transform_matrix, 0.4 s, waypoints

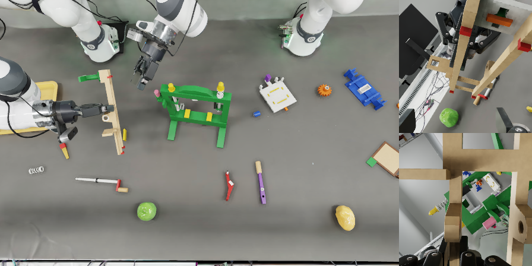R 478 -299 318, -19 96 -21, -55 -28 -79, 13. L 402 -212 325, 78 -51 -38, -62 -49 -61, 85. Camera 827 39 1061, -32 -4 -95, 0 100 -4
right matrix: 0.813 -0.551 -0.186 0.478 0.033 -0.275 0.961 -0.299 -0.581 -0.788 -0.205 0.318; gripper: 0.013
left matrix: -0.121 -0.620 0.775 0.402 -0.708 -0.494 -0.505 -0.212 0.696 -0.610 -0.379 0.325; gripper: 0.085

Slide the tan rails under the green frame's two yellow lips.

right gripper: 0.000
left matrix: -0.327 -0.580 0.746 0.400 -0.712 -0.368 -0.598 -0.247 0.621 -0.727 -0.293 0.328
